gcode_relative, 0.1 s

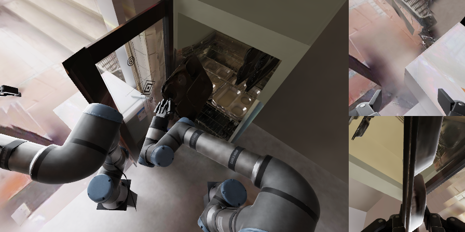R 374 -1 709, 92 -27 28, 39 62 -68, 32. L 326 697 741, 46 9 -88, 24 -97 2, 88. Camera -113 -39 1314, 53 2 -85, 3 -100 0

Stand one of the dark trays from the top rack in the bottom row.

T1 G91 G1 X1.2 Y0.4 Z-30.2 A-0.1 B0.0 C-0.5 S0.0
